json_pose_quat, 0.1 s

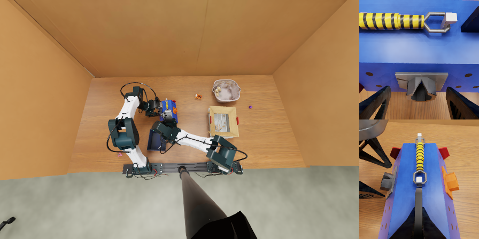R 319 105 127, 82 8 -57, 10 -100 0, 6. L 380 177 98, 5 -59 -80, -100 -9 1, 61. Camera 19 35 896, 35 -1 -94, -2 -100 0
{"right": {"position": [0.319, 0.105, 0.127], "rotation": [0.023, -0.885, -0.044, -0.463], "gripper": 0.006}, "left": {"position": [0.380, 0.177, 0.098], "rotation": [0.215, 0.703, -0.638, 0.228], "gripper": 0.061}}

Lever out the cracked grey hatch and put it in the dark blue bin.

{"right": {"gripper": 0.000}, "left": {"position": [0.378, 0.176, 0.098], "rotation": [0.216, 0.703, -0.639, 0.225], "gripper": 0.062}}
